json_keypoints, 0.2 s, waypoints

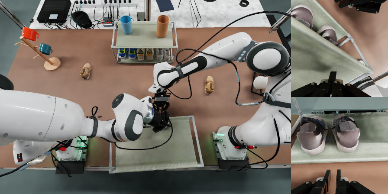R 152 -76 46, -76 -3 -65, -4 100 0, 16. L 52 -100 214, -15 -66 -74, 77 -54 32, 0. Camera -50 18 932, 35 1 -94, -1 -100 -1
{"right": {"points": [243.4, -72.2, 124.0, 152.9, -94.1, 46.1, 151.4, -58.6, 46.0]}, "left": {"points": [70.3, -21.7, 303.2, 60.0, -105.9, 217.7, 44.5, -95.0, 211.2]}}

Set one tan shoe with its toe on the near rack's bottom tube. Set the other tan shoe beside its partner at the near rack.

{"right": {"points": [260.1, -115.3, 153.8, 182.7, -141.4, 64.1, 181.4, -105.9, 62.0]}, "left": {"points": [83.7, -2.7, 343.5, 90.0, -98.8, 265.8, 42.9, -66.7, 245.8]}}
